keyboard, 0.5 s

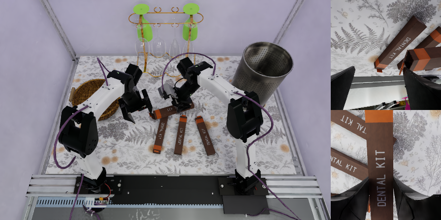R 47 833 496, -57 80 -21, -31 3 95, 34. L -110 831 450, 22 98 4, 92 -22 33, 80. Camera 943, 0 86 50, 100 1 0

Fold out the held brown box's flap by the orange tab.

R> x34 L> a4 f36 s1 k7 q1 j3
